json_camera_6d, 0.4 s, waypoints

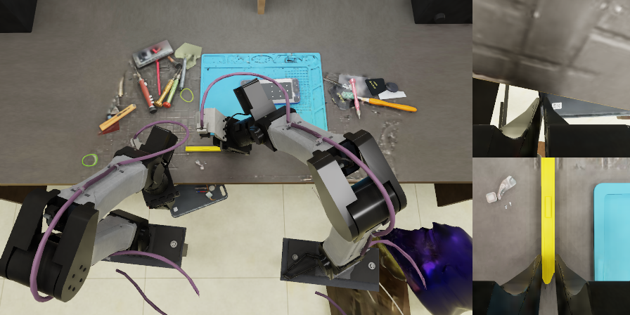R -32 -26 895, -70 21 68, 0 -96 29, 11. L -175 118 899, 0 29 96, 94 -32 10, 3. Camera 875, -1 -27 -96
{"right": {"position": [-0.032, -0.026, 0.895], "rotation": [-0.711, -0.207, -0.672, 0.002, -0.957, 0.292], "gripper": 0.011}, "left": {"position": [-0.175, 0.118, 0.899], "rotation": [-0.338, -0.899, 0.278, 0.941, -0.325, 0.096], "gripper": 0.003}}

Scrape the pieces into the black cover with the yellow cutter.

{"right": {"position": [-0.035, 0.005, 0.894], "rotation": [-0.723, -0.202, -0.661, 0.007, -0.959, 0.285], "gripper": 0.001}, "left": {"position": [-0.176, 0.116, 0.899], "rotation": [-0.339, -0.903, 0.264, 0.941, -0.325, 0.096], "gripper": 0.000}}
